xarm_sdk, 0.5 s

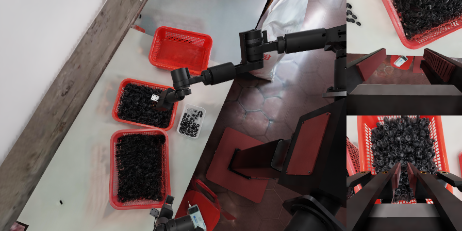R 664 25 115, 43 4 -90, 11 -99 0, 17. L 389 464 184, 4 -1 -100, 4 -100 2, 86. Camera 424 292 1245, 10 -22 -97, -91 -42 0
right.set_servo_cartesian([663.7, 25.2, 114.7, 179.7, -25.8, 6.5])
right.set_gripper_position(164)
left.set_servo_cartesian([388.5, 463.9, 184.3, 179.1, -2.0, 2.3])
left.set_gripper_position(850)

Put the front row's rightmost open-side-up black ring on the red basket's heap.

right.set_servo_cartesian([664.2, 25.9, 110.1, 179.6, -25.6, 6.5])
right.set_gripper_position(115)
left.set_servo_cartesian([386.8, 465.3, 183.2, 179.1, -2.0, 2.3])
